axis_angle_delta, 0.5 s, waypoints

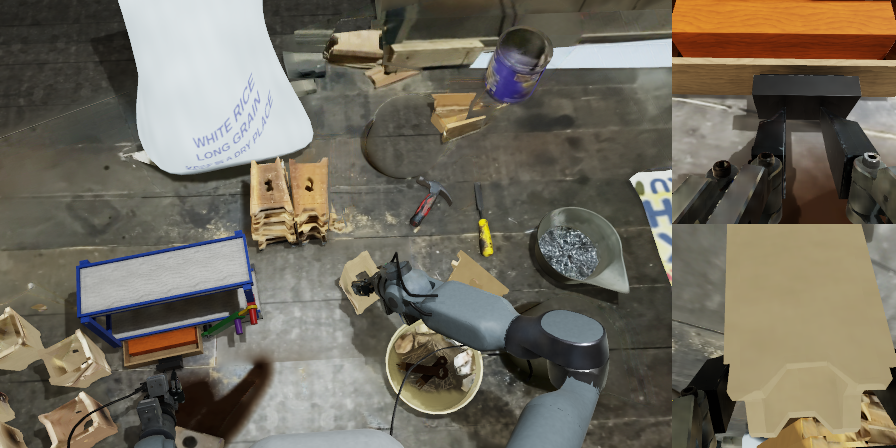R 559 -116 132, 44 24 -87, -48 87 0, 68. L 355 393 56, 73 12 -67, 17 -99 1, 21. Camera 68 -4 1494, 43 -3 -90, -5 -100 1

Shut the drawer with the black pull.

right position: 0.0 0.0 0.0; gripper: 4.8
left position: 5.7 0.8 0.1; rotation: 0.56 0.01 -0.83 0.6; gripper: 2.0
